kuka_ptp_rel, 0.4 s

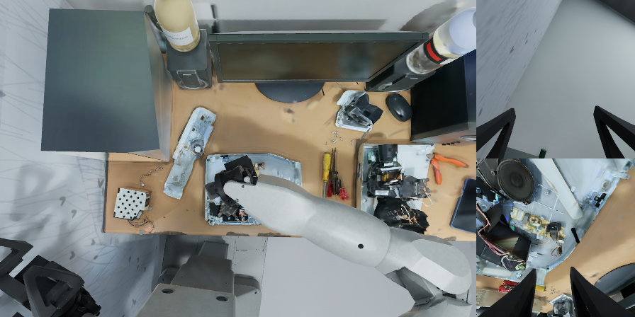R joints -53 -43 82 118 46 -45 97, 412 -87 137, 10 -17 -98, 87 49 0, 39. L joints -50 -7 -2 -159 22 -26 11, 257 231 556, 68 11 73, -19 -93 31, 90. Camera 411 -58 957, 5 1 -100, 13 -99 0

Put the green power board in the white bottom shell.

R: PTP_REL {A1 -4.07, A2 -0.36, A3 2.54, A4 1.10, A5 -2.73, A6 -1.57, A7 0.04}
R: GRIP(40.3)
L: GRIP(89.4)
